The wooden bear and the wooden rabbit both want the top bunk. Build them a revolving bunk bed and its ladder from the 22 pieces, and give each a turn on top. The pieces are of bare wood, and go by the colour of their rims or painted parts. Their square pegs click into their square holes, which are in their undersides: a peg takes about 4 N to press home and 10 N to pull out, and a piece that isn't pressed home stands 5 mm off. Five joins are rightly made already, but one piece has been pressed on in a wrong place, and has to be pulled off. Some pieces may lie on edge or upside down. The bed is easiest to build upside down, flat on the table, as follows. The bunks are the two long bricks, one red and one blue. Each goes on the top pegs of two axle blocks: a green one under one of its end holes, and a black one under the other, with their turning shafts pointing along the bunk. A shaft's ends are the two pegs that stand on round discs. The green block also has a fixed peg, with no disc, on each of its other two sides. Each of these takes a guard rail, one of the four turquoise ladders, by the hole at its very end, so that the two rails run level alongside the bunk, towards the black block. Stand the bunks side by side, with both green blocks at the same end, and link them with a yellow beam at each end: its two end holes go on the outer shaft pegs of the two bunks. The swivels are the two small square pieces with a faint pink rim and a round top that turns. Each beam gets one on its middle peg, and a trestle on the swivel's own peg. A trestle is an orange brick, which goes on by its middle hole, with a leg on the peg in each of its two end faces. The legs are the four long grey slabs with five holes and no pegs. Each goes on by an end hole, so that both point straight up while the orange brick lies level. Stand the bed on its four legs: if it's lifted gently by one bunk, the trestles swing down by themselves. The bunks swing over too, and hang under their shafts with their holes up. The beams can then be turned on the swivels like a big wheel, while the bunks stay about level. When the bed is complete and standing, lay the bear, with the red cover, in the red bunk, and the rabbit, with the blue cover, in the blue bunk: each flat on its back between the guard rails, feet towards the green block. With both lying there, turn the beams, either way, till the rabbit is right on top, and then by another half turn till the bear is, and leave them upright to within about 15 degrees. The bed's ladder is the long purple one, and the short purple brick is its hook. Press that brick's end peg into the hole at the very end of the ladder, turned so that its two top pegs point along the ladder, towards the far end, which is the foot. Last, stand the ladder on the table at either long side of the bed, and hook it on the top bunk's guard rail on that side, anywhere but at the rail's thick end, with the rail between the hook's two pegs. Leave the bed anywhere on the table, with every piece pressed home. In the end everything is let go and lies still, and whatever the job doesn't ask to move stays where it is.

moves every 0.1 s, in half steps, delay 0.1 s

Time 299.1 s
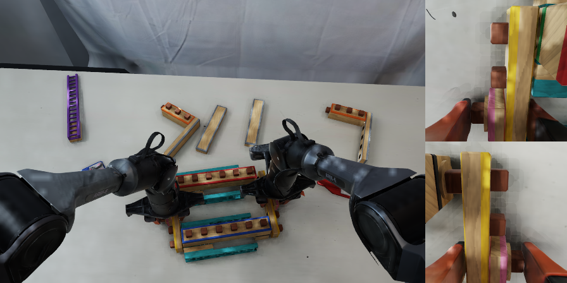C556 R537687332501600501599499512042 L477688321501600500599499516042

R432498493501492512490 L544488540519504485490
R432496493501492512490 L544488538519504485490
R428496493503494512490 L550488542521504483490
R424496496503496514490 L554486546523504483490
